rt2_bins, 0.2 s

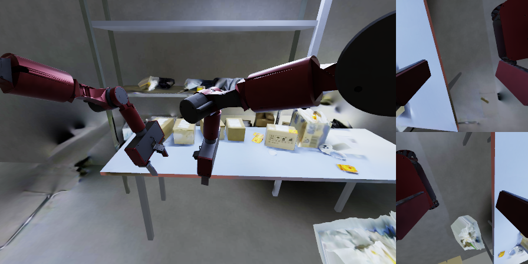R 578 -33 175, 21 2 -98, 95 -24 20, 92. L 629 152 171, 13 -30 -94, -95 25 -21, 91. Base. Head 0 26. Camera 85 0 572, 90 0 -44, 1 -100 0

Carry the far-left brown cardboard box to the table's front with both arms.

0 128 128 128 128 128 128 1 128 128 128 128 128 128 1 135 131 128 128 128
